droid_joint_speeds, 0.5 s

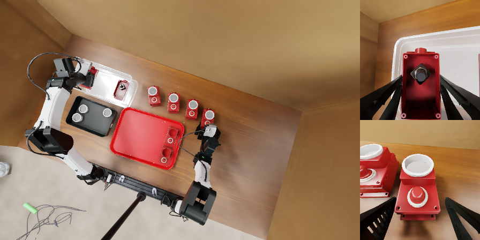R joints -7 115 47 35 -11 -9, 480 -265 35, 83 11 -54, 14 -99 1, 93. L joints 25 129 112 -42 -5 28, 513 488 118, 45 28 -85, 3 -95 -30, 67. Camera 365 -132 944, 10 4 -99, 34 -94 0

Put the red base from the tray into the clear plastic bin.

[0.00, 0.00, 0.00, 0.00, -0.01, 0.01, 0.00, 0.00, 0.04, -0.19, 0.23, 0.00, 0.00, 0.73]
